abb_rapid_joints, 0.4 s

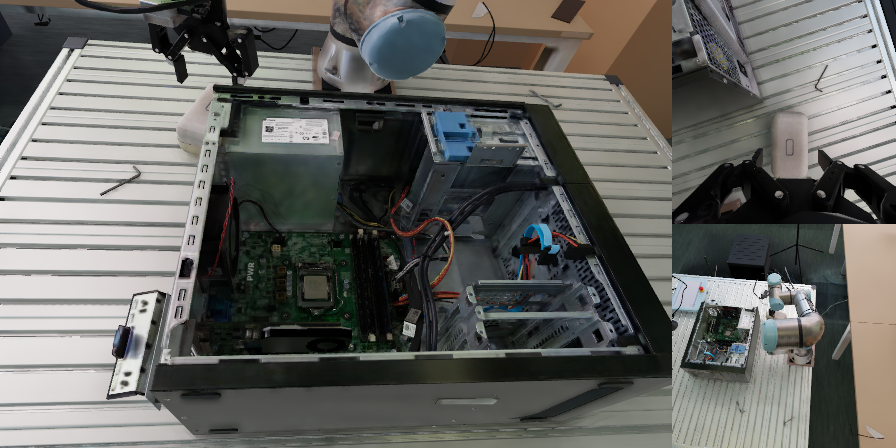R joints 11 -110 144 -124 -90 -240, 186 -248 91, -1 0 -100, -32 -95 0, 88. Camera 735 -123 484, -59 11 -80, 5 99 10
MoveAbsJ [11.5,-110.2,143.8,-124.0,-89.9,-240.0], vmax, fine, tool0;
g_MoveTo 87.6;

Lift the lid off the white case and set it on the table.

MoveAbsJ [11.7,-104.2,147.4,-133.6,-89.9,-239.7], vmax, fine, tool0;
